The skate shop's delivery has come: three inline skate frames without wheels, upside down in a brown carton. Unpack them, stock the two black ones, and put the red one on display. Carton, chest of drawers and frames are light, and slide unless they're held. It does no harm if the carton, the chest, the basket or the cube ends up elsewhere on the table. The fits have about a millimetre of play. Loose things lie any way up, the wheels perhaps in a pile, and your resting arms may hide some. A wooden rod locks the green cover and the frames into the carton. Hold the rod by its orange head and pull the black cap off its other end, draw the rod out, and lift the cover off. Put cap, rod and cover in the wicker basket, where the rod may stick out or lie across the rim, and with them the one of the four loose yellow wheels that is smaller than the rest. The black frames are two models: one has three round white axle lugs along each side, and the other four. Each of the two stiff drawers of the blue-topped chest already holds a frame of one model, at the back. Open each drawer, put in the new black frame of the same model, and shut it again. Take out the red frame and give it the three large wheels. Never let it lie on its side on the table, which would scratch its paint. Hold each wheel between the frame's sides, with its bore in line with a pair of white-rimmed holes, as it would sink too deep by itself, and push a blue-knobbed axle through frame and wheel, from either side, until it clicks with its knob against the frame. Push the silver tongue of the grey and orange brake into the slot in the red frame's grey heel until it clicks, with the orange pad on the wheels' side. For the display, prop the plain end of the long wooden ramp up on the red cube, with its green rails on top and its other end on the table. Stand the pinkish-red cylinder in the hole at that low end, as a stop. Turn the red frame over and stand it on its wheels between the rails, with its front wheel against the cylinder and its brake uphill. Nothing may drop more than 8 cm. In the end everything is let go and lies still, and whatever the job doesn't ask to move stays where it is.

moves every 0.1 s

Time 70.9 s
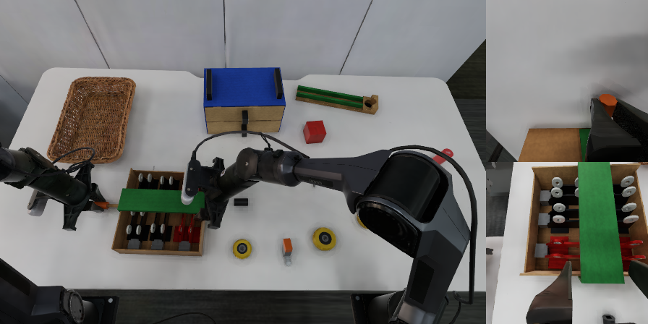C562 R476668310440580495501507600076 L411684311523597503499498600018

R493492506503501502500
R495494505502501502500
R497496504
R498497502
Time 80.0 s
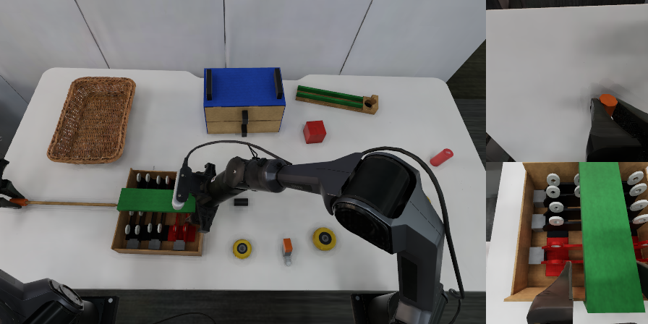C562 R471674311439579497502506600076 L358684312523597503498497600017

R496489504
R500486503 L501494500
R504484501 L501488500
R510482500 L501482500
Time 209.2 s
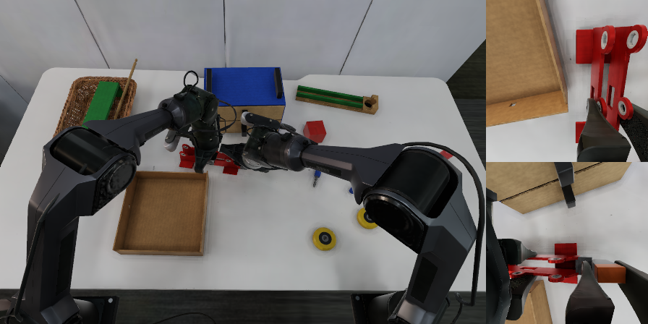C562 R510667340494590544596518478036 L481675344506600503519496598027

R506497500500500500505 L497498503
R506490497 L497499503
R508484494 L496500502
R508481491 L496501502
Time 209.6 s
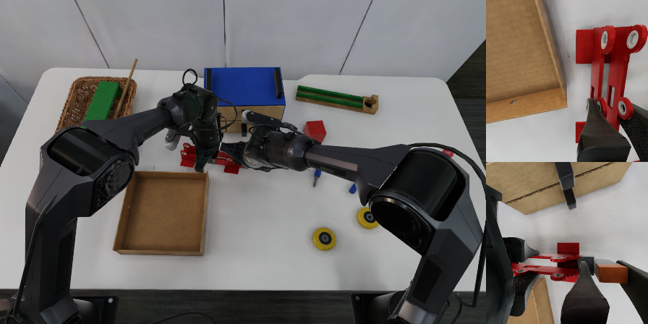C562 R510665340493589544596519478040 L482673345508600504520495598027

R509480488 L495503502
R521489478496505499538 L494506502
R533498469493508499538 L492507502
R554512457488514498523 L493507501500501502490
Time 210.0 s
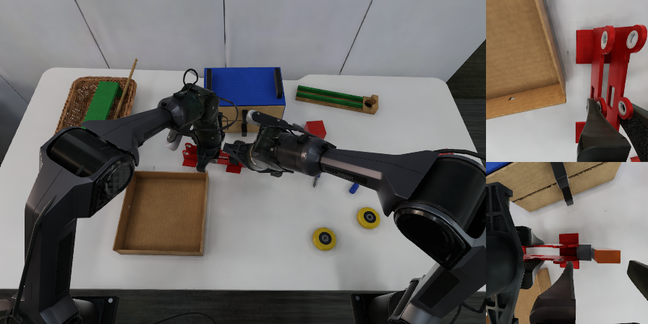C562 R512661334490590543594523476075 L483673345509600504520494598027

R572522448484518497500 L495505499500505502490
R580525444483521497500 L505504493502520503490
R582524443482521497500 L516504486503535504490
R580523442482521497500 L525504480505549504490
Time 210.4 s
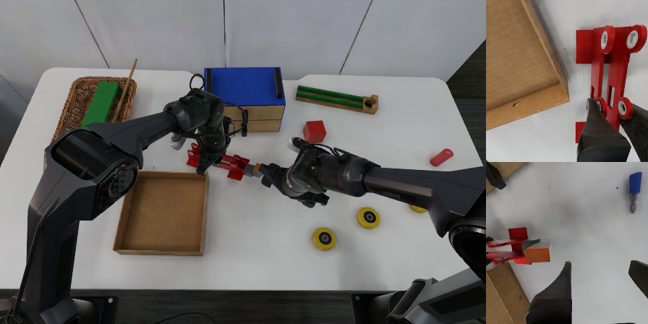C562 R533667318495595530587519454077 L487674342509600504541493591027

R578523441482520497500 L529504477506556505490
R577522440482519497500 L529504476507559505490
R575522439482518498500 L529503477508560505490
R562518447484515498500 L529503478508560505490
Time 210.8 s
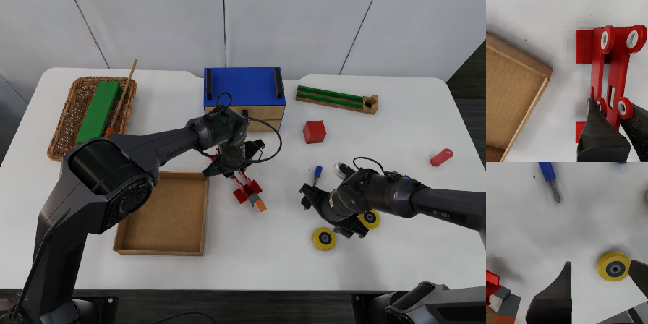C562 R556673302499599516575511435077 L500675334509599504588490547027

R548514454486511498500 L529503479508560505490
R530508468490506498500 L529503479508560505490
R519504477493503497500 L529503479508561505490
R512502482494502497500 L530501481508560504490
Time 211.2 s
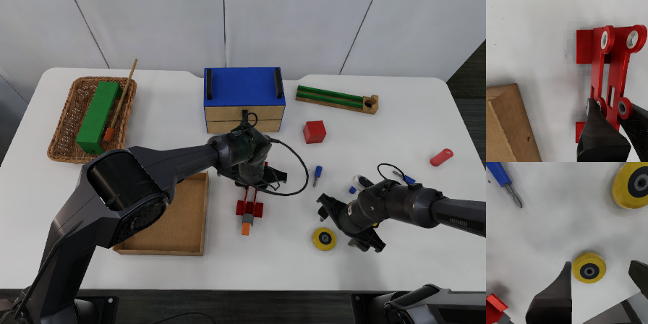C562 R563675297499599511571509430077 L512676326509599504598492481027

R511502483493502497500 L531500482508558503490
R511503483493502497500 L524502488507546503490
R511503483493501497500 L516503493506534502490
R509502485494501497500 L506510500504518502490
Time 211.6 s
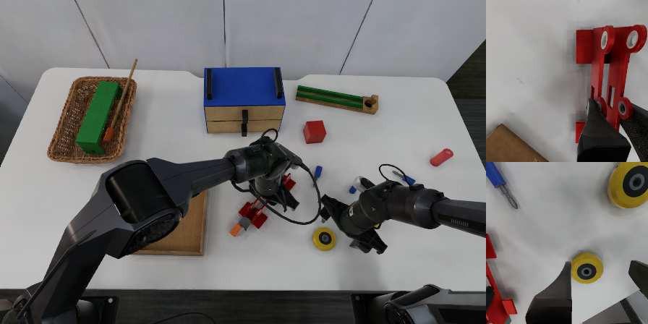C562 R564675296500600509570507429077 L522678321510599504577495436027

R507501488495501498500 L501515505502509501490
R504501493 L499514507502504501490
R502500497 L498511507
L497505507
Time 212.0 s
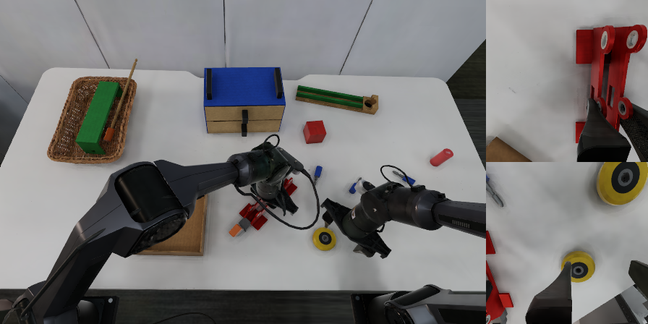C562 R565675293502600506570503428077 L523681321511599505574495433027

L497503506
L496503506
L496503506
L496503505
L496503506
L496503505
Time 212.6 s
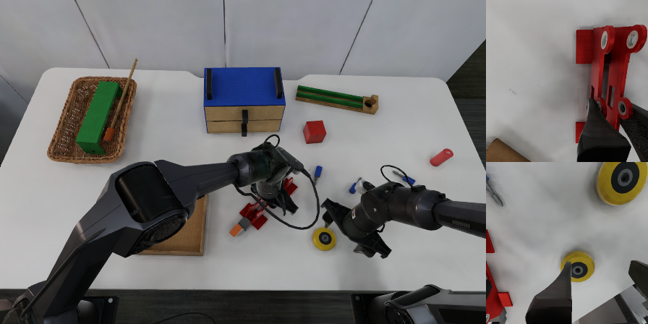C562 R565675293502600506570503429077 L523682321511599505574496433027

L496503504
L497503503
L498502502
L498502502
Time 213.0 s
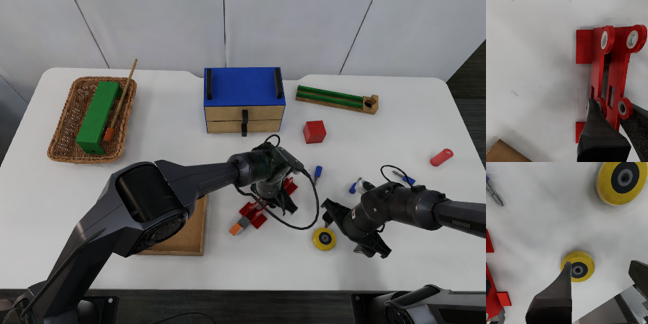C562 R565675293502600506570503429077 L523682321510599506573496432027

L498502501
L498502501
L498502501
L498502501
L498502501
L499502500
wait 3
L499501500500500500514
L499501500500500500514
L499501500500500500511
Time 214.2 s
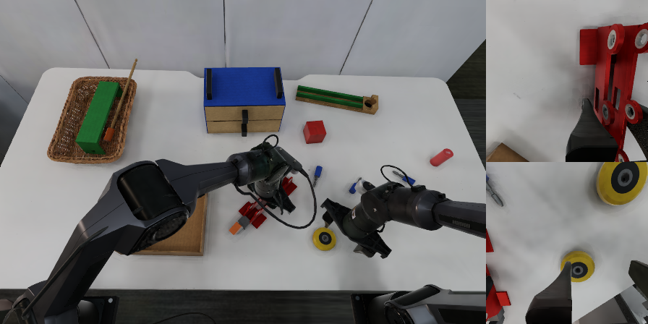C562 R565675293502600506570503429077 L521683323510599506573497432040

L501496497
L503494496
L503494497
L502488496
L501482496
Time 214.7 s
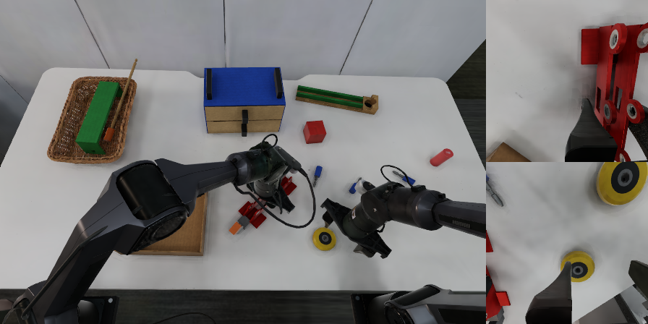C562 R565675293502600506570503429077 L521682323510599507573497432040

L499474495
L497469494
R491500500 L496473497498496498500
R482500500 L496479500498493496500
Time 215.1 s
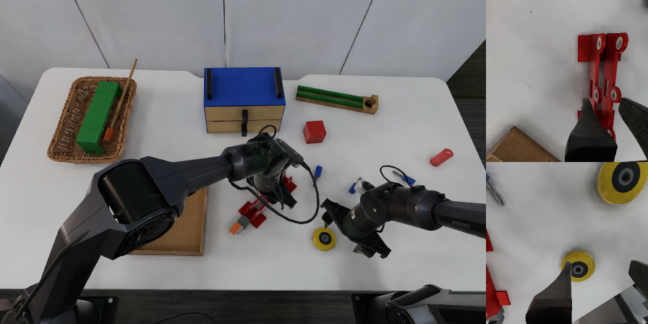C562 R564675293502600506570503429077 L521673322511599507573496432040

R475500501 L493482510496482487500
R473501502 L489481520495473479500
R482501501 L488477531494465472500
R491501501 L489474536494461469500
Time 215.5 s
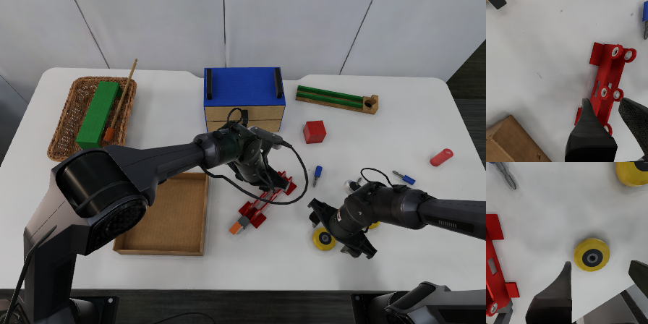C562 R558675293501600507569504428077 L516668328530595508587476457040

R496501501 L490473536495460468500
R498501501 L489473536495461468500
R498501501 L492477530497469474500
R498501501 L494481523498476480500
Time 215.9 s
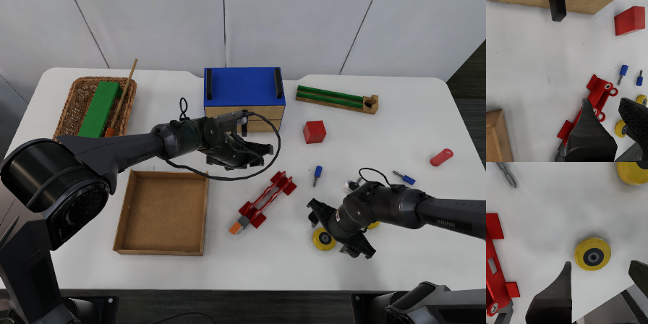C562 R557675293501600506569504428077 L511661338553582521585447496040

L498487513499487489500
L500492507500494495500
L501495504501498498500
L501496503
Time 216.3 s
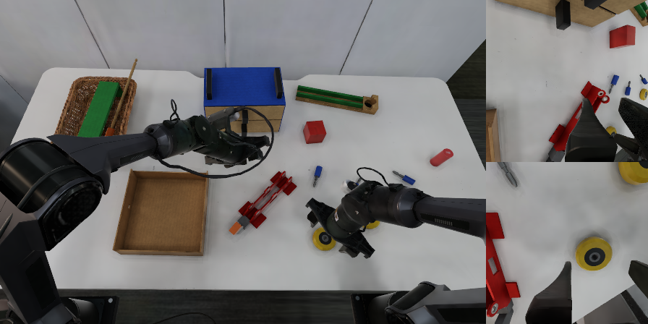C562 R557676293502600506570503428077 L510660340556579524581442503040

L501496502
L501496502
L501497502
L500498501
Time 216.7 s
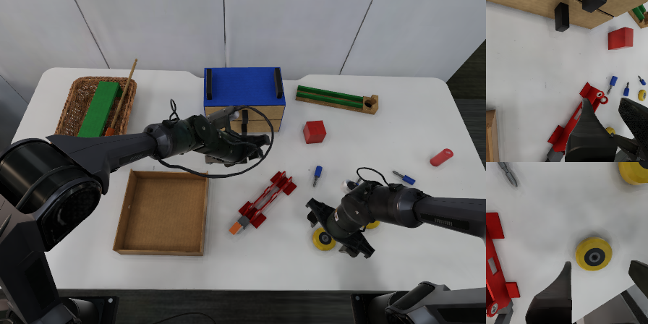C562 R557676293502600506570503428077 L510659340556579525581441503040

hold
hold
hold
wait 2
R500505500
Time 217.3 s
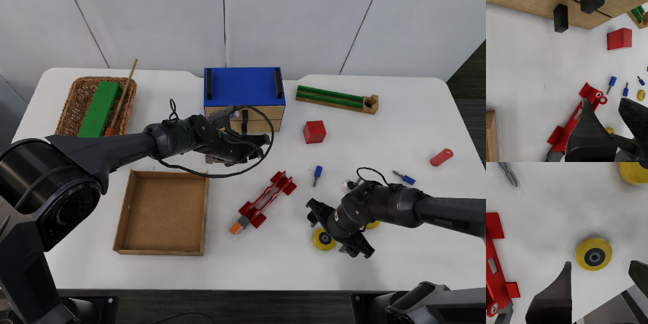C562 R557676293502600506570503428077 L511659341556578526581441503040

R500511500
R500515501
R500516501
R501515500
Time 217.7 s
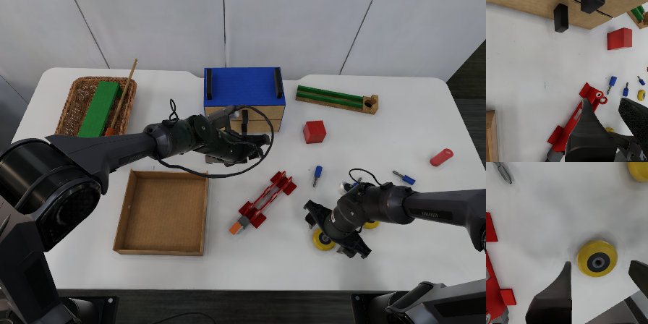C562 R557680293502600505570502429077 L510659341556579526581441503040

R501513499501500501500
R501511499
R501509498
R502509498
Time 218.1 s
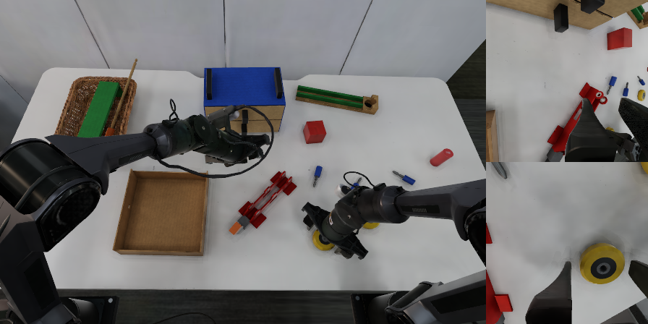C562 R556683293502600506571503429077 L510659341556579526581441503040

R502509498
R502508498
R502505498
R502503498
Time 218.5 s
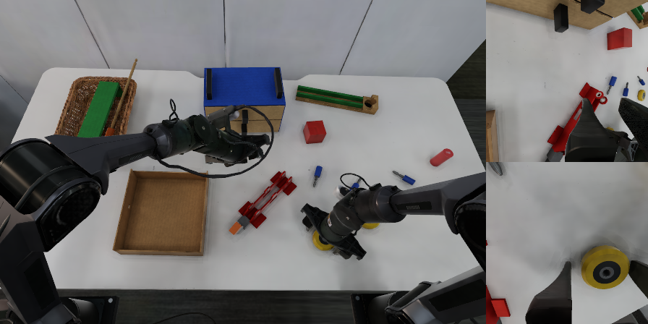C562 R556685294502600506571503430077 L510659341556579526581441503040

R503502498
R503502497
R503502497500501500460
R502501498500501500460
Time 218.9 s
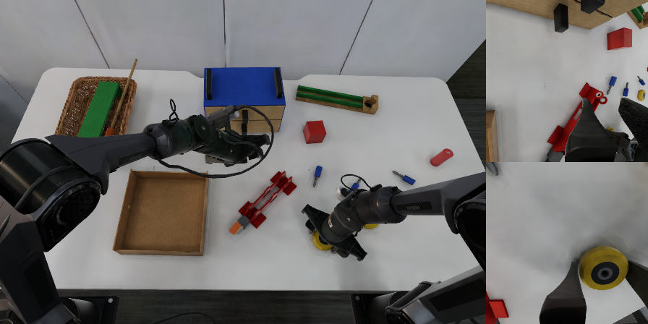C562 R557685293502600506571503429060 L510659341556579526581441503040

R501501499500501500460
R501500499500500500460
R500500500500500500460
R500500500500500500460
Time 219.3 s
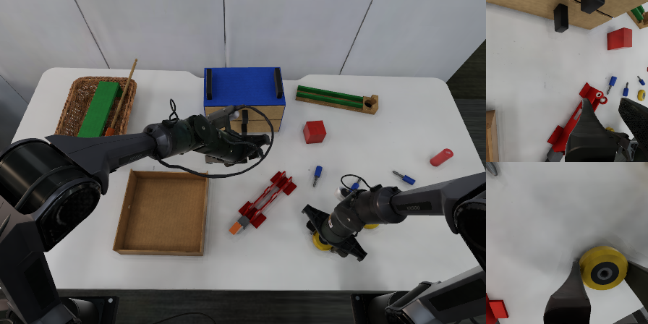C562 R557685293502600506570503429058 L510659341556579526581441503040

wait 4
R500494500
R500489500
R500481500
R500476500
R492477509499503505490
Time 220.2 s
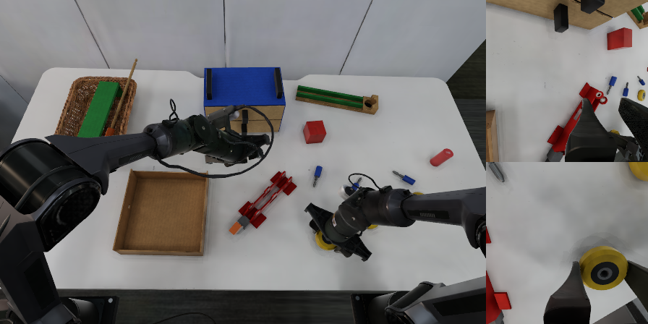C562 R557681293502600506570503429058 L510659341556579526581441503040

R484479519498505510490
R468477538496509520490
R456472552494512528490
R448469560493514533490
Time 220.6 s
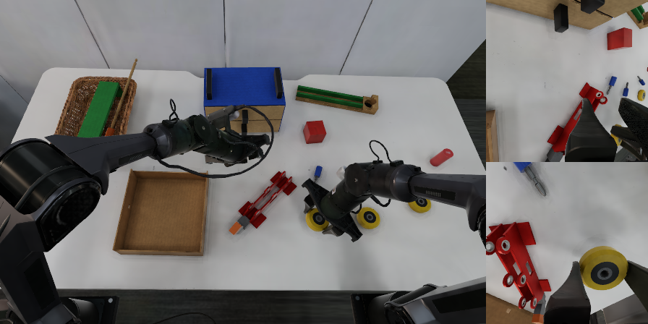C562 R548674305482598502558512420058 L510659341556579526581441503040

R445468562492515536490
R444469562491515537490
R444469562492515538490
R444482561492515537490
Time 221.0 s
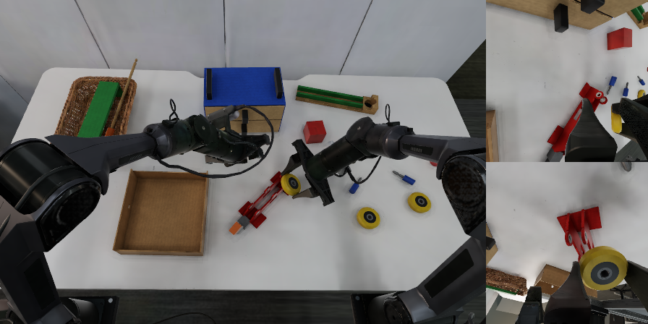C562 R531668325446584499534520408058 L510659341556579526581441503040

R446494560493514537490
R455501549495511530490
R465501539497508524490
R479498524500505514490
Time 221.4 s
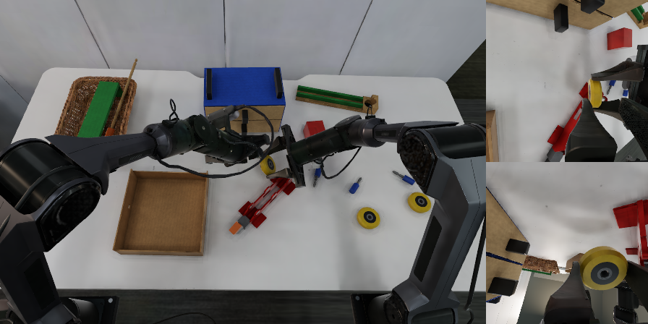C562 R518672339425566501514518403058 L510659341556579526581441503040

R487491513502502509490
R491488507502500506490
R493488505502499505490
R493488504502498504490
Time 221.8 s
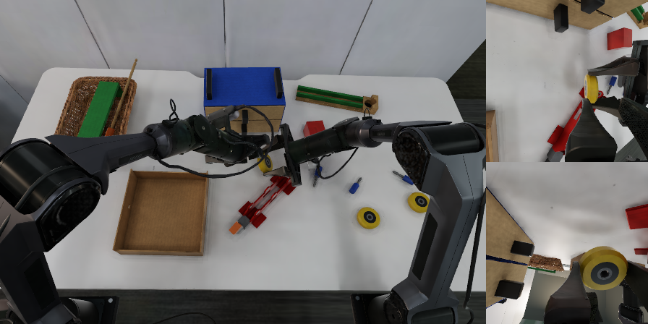C562 R517672340423564503512518402058 L510659341556579526581441503040

R493488504502498504490
R495490503502499503490
R497494502
R498496501
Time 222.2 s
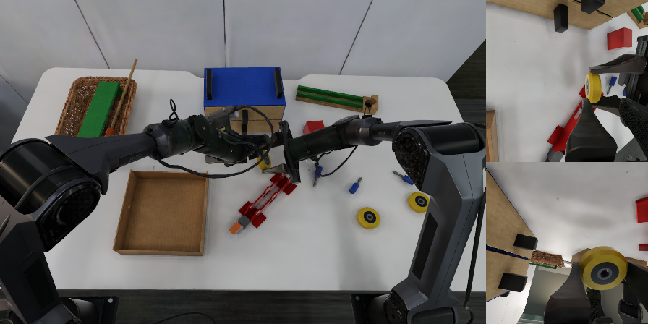C562 R516670341421562503512519403058 L510659341556579526581441503040

R499497501
R499498501
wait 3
L503504501
L505508502500500499500
L508512504
L509515505
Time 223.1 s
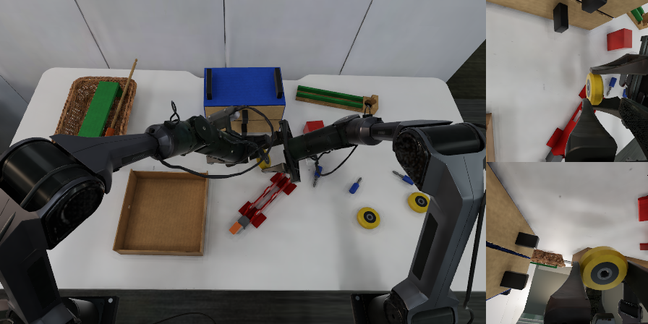C562 R515669342421561503512520403058 L511661341557578526580440503040

L509514504
L509512503
L509510502
L509510503
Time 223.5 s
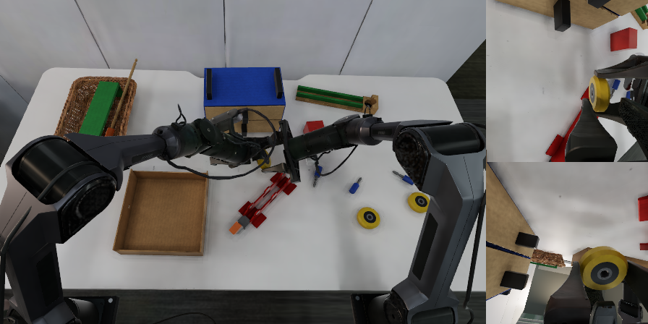C562 R515669342421561503512520403058 L513664342557578526580440503040

L509510503
L508509502
L506507501
L505505500
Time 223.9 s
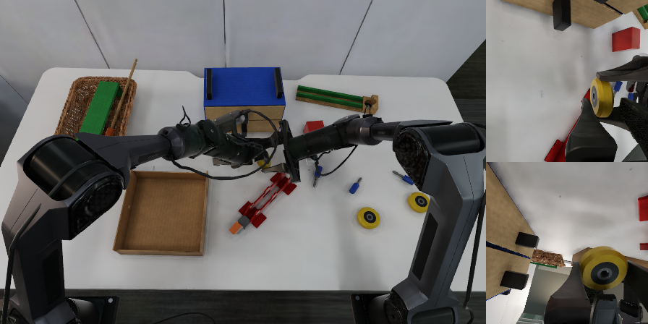C562 R515669342421561503512520403058 L514666343557578526580440503040

L504503500
L504503500
L504503500500501499461
L504503500500501499461
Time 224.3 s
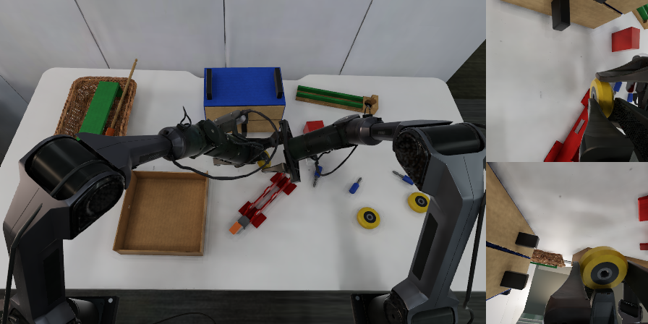C562 R515669342421562503512520403058 L515666343557578526580440503021

L503503500500501500476
L501503499500501500484
L501502499499500500484
L500502499499501500484
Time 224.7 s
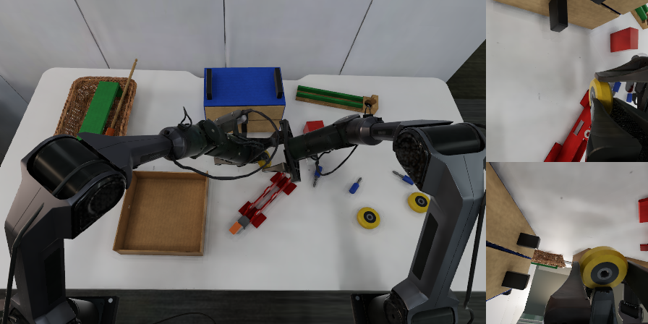C562 R516670342421562504511520403058 L515666344558577526580440502017

L500502499
R499500498 L500502498
R499500498 L500502498
R499500498 L499502499
R499499498
R499500498
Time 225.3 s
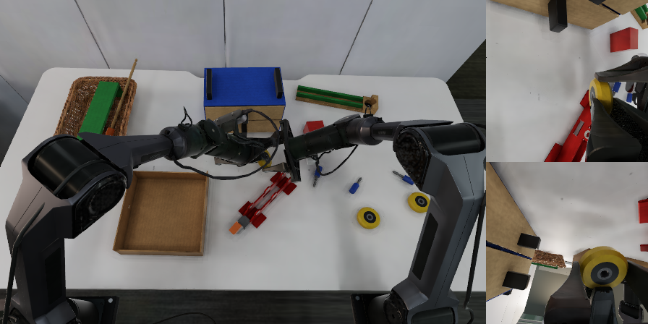C562 R516670342421562504511520403058 L516666344558577526580439502017

R499500498
R499499498
R499499498
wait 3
R499499499500499500514
R499499499500499500514
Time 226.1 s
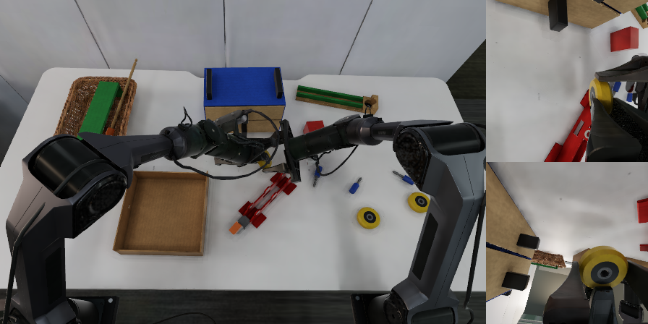C562 R515669341421561503512520403065 L515667343558577526580440502017

R499499499500499500512
R503503503 L501495501
R505505505 L501492501
R505505505 L501493501
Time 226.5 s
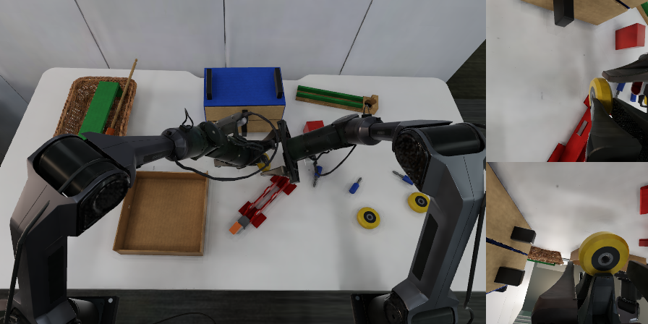C562 R514668340420560501513520403071 L515668343557578525580440503017

R505505505 L501493501
R509501504 L501494501
R513497502 L500496501
R519491501
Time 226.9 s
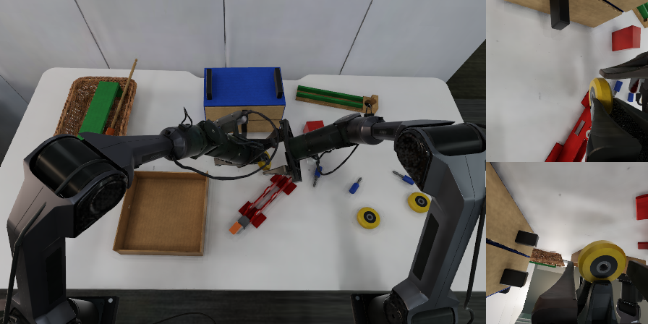C562 R517668342421562503513520403071 L515667343558577526580440502017

R523485500 L500499500501499501490
R525487496501498497493 L503495498506502503490
R526493492502495493493 L506491495512504505490
R529500488503493488500 L509487493517507506490
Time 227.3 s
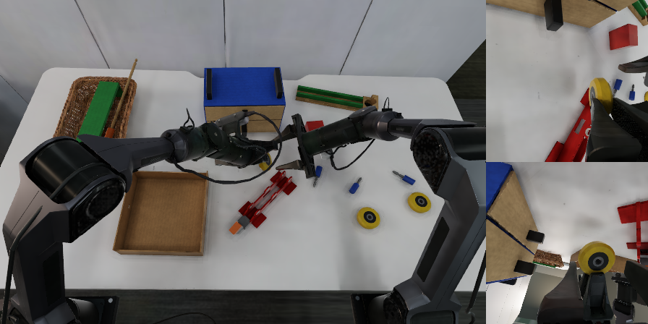C562 R525665342425566503516523404065 L516665342556578529582442496017

R531503486503491485500 L510484494520508506490
R534505485503491484500 L510483495522509507490
R535507486504491483500 L510482495523509507490
R537507487505491482500 L511485494524510507490
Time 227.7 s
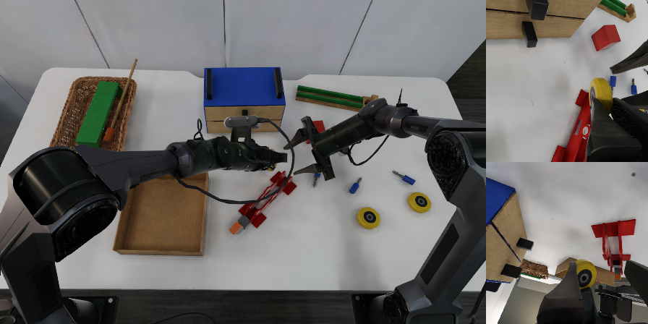C562 R536666339437578499530524408065 L520659340554574540584452475017

R539507487505491481500 L512488494523510506490
R539507487505491481500 L512491494523510506490
R540507486505491481500 L513491494523511506490
R552509483507487475500 L518500490530515508490
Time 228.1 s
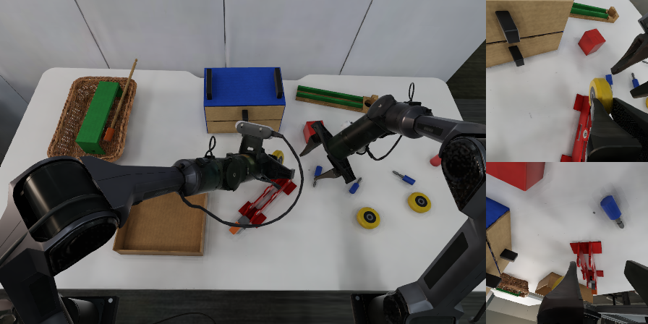C562 R549667335455589499546522414065 L524657337554568550583467456017

R565511480509484469500 L523508487536520510490
R573516479510482465500 L522512487533518509490
R576520479510481464500 L517514489526515508490
R561519484508484471500 L510508495516509504490
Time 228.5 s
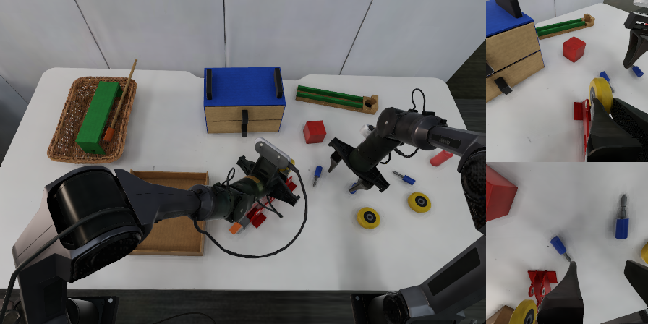C562 R572672329489599504569510428065 L530659332558557558574493434017

R546515489507488478500 L505502500509504501490
R526508494505493488500 L503500501504502500490
R512504498503497495500 L502501501
R505501499 L501502501
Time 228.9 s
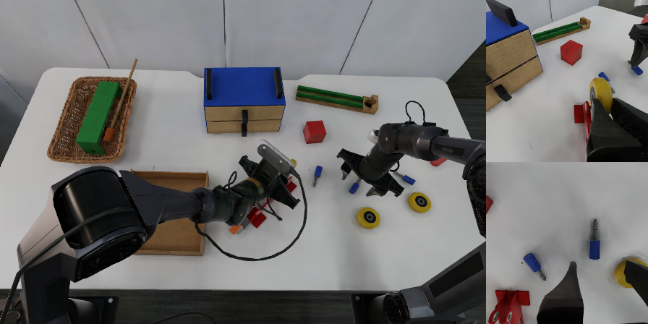C562 R580675327502600508575504434065 L531659332559555559573497431017

R502501499 L501502501
R502501498 L501501501
R502501498
R501501498
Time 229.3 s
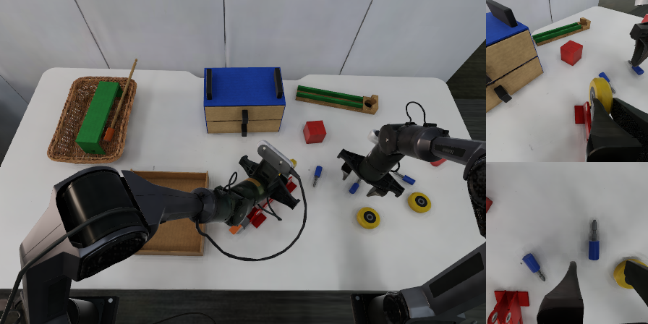C562 R581675327503600509575504434065 L531660333559555560572497431017

hold
hold
hold
hold
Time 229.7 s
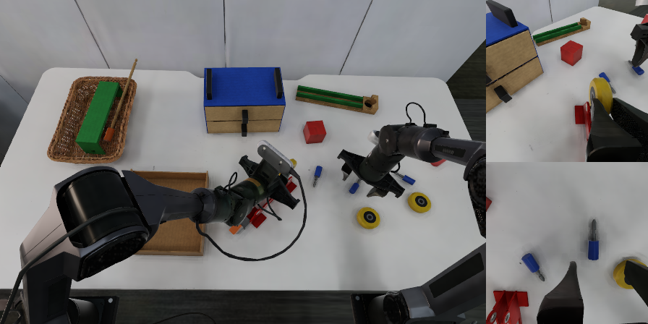C562 R581675327503600509575504434065 L531660333559555560572497431017

R501502501500500500468 L501502499
R501505501500500500468 L501505499
R501511501500499500482 L501509498
R501517501 L501512497
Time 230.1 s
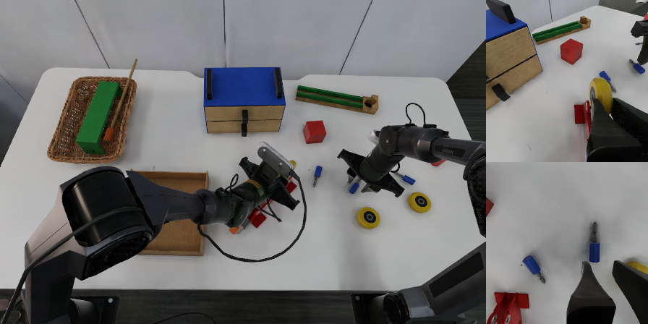C562 R581676328503599510575505434033 L531661332559554560573497431017

R501522500 L501515498
R501523499 L500515498
R501518499 L499512499
R500513499 L499510499
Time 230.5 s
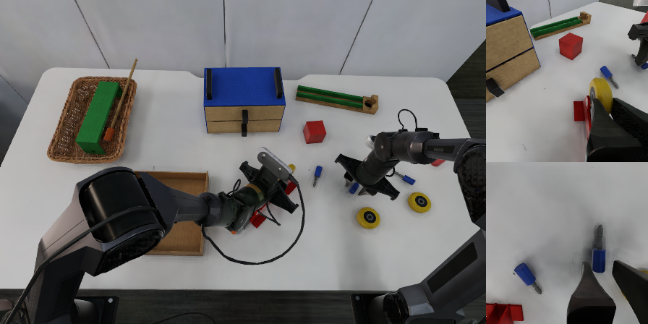C562 R581681328503599510576505435033 L532666332559554560573497431017

R500510499 L499510500
R500508499 L499510500
R500508498 L499510500
R500507498 L499507500
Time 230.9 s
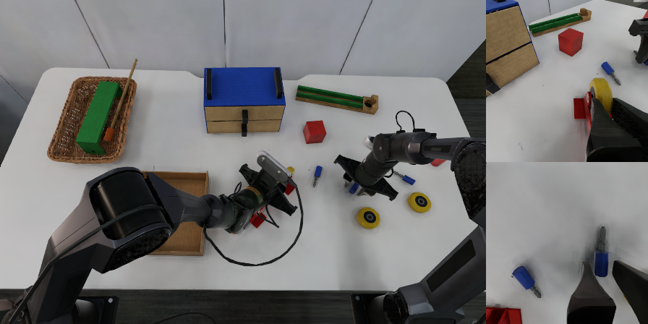C562 R581683328503599511576505435033 L532669332559555560572497431017

R500506497 L499507500
R500505497 L500507501
R500505497 L500506501
R500505498 L500503501
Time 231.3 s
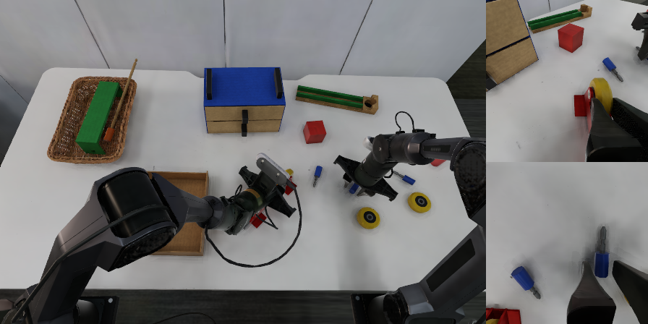C562 R581683328503599510576505435033 L531672332559555560573497431017

R500505498
R500503498499500500468 L500498501
R500501499499500500468 L500498501
R500501500500500500483
